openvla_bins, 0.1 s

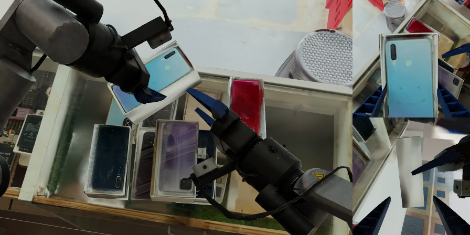R 42 -29 782, -66 -59 46, -23 -42 -88, 80. L -50 -74 811, 52 19 83, 46 76 -46, 82. Camera 958, 0 -38 -93

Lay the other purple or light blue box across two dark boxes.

137 127 131 116 125 148 255 123 139 130 124 117 108 163
